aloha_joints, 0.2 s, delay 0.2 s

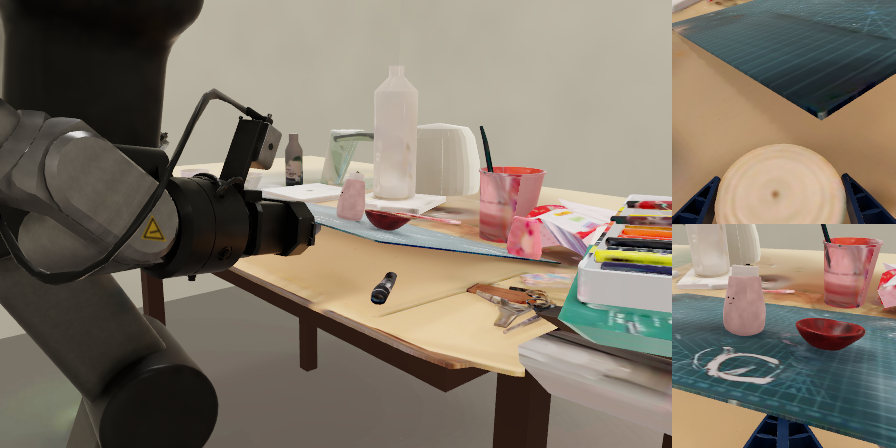R joints 55 -25 17 -114 17 -36 -73, 180 -152 71, 90 41 -16, 42 -91 0, 0. L joints 48 42 -14 -105 -17 -38 61, 165 227 16, 79 -53 -32, -56 -83 0, 65. Camera -142 -729 222, 51 83 -22, 85 -52 0
[0.838, 0.736, -0.239, -1.836, -0.289, -0.661, 1.066, 0.65, 0.962, -0.428, 0.294, -1.996, 0.302, -0.633, -1.274, 0.00]

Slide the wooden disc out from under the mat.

[0.824, 0.769, -0.188, -1.703, -0.255, -0.789, 1.053, 0.48, 0.962, -0.428, 0.294, -1.996, 0.302, -0.633, -1.274, 0.00]
